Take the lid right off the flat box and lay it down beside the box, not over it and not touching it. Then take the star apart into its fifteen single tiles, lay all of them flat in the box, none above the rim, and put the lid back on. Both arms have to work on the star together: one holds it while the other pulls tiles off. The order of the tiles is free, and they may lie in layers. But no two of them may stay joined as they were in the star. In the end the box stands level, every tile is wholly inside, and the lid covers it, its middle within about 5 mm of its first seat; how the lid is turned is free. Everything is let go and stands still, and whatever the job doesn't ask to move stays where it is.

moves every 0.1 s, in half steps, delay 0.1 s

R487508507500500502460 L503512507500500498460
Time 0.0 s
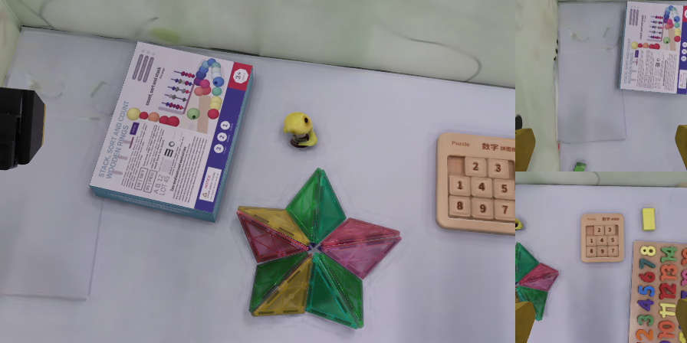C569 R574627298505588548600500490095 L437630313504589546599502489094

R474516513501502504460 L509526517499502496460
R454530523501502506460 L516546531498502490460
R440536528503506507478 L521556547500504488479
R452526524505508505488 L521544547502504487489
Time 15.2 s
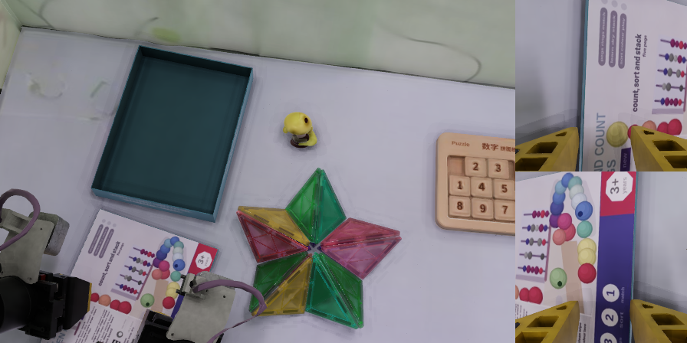C569 R477699277483582555591534476034 L443698288539586534592468476035

R525450505503502495500 L503452493497502493500
R526432507 L511446484494502491500
R522444508 L516466477492500489500
R524466506 L516486477490500490500
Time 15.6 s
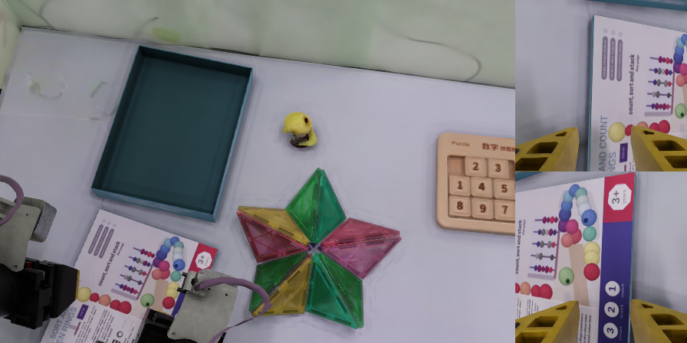C569 R478693276483582555591535476034 L441690290538585537592471474035

R525488503501502494500 L516502477488500488500
R525492505501502494500 L513506481488500490500
R522490506503502495500 L509504486490500492500
R519490504 L508504488492500491500
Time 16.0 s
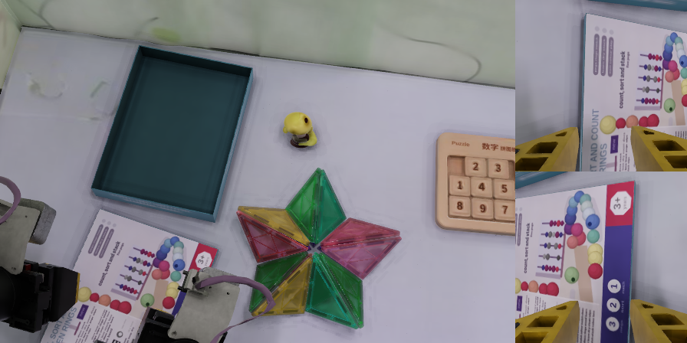C569 R479692276484582555591534476034 L442689288539585535592469475035

R517490505 L508504490493500493500
R513494506 L505502495495500495500
R511500504
R509506502
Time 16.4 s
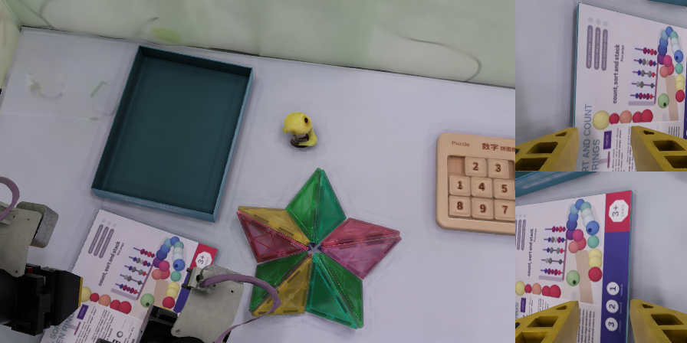C569 R480690277484581556591534475034 L443690287542585532591465476035

R506506499
R504506499
hold
hold
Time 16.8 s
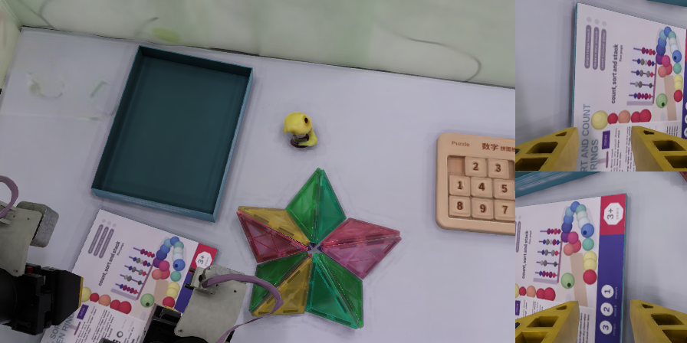C569 R481690277485582556591533476034 L443689287542585532590465476035

hold
hold
R502488502496496499540
R507474505493492495540
R514446508488484492539
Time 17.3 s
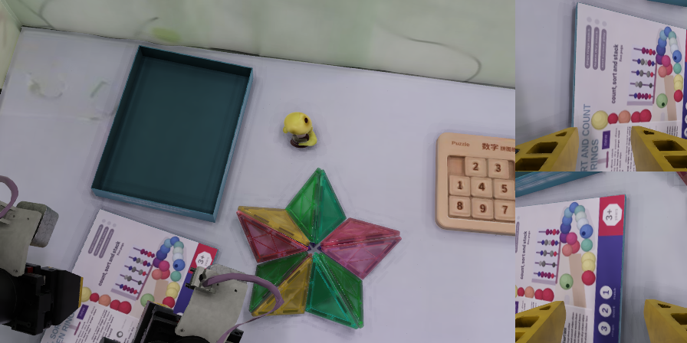C569 R482690278487582556592531476073 L443689287542585532590465476035

R512422510484476493519
R517398513480466490510
R527392513475458485500
R541394512470452479500
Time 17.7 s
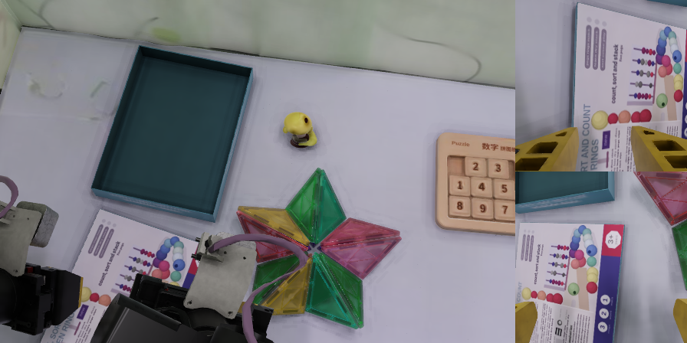C569 R485678282485585551594528481092 L443689287542585532590465476035

R551402510467450476500
R568418513464446474500
R576432516464444474500
R578476515465446476500
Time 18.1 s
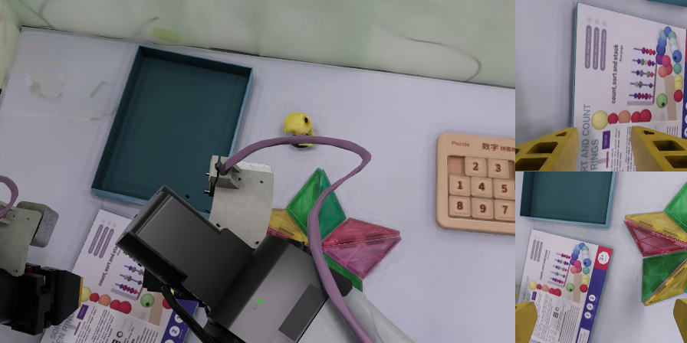C569 R494660291485591540598518496092 L443689287542585532590465476035

R570512513465448478500
R552538506466452482500
R534554508469454486500
R523558512474456493500
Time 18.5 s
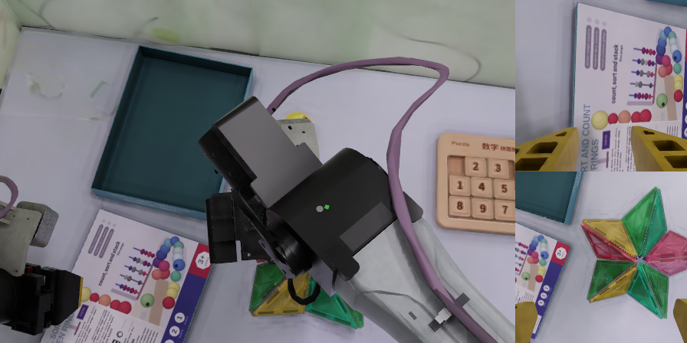C569 R508660297492597525599505512092 L443689287542585532590465476035

R517560515476460494500
R515576513476462494500
R508580511478464494500
R504578509481466496500
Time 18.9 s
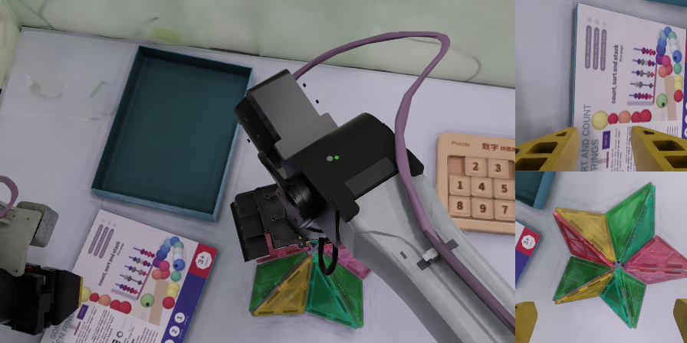C569 R514669300496599513596500528092 L443689287542585532590465476035

R493552507486476501500
R489542506489480504500
R489540504491482504500
R490544502489484504500
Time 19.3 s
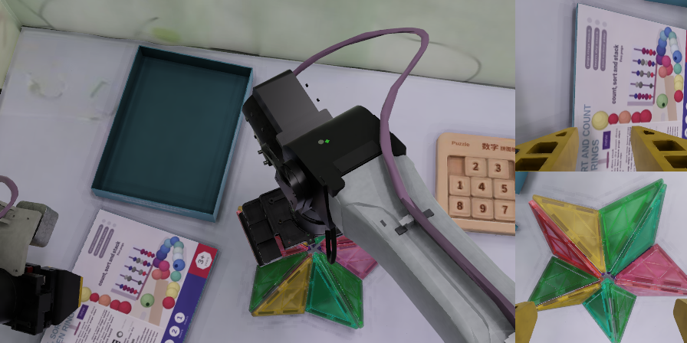C569 R516677302499600508592498539092 L443689287542585532590465476035

R492544500488488502500
R490536500489490504500
R487532498491492504500
R487530498491492504500
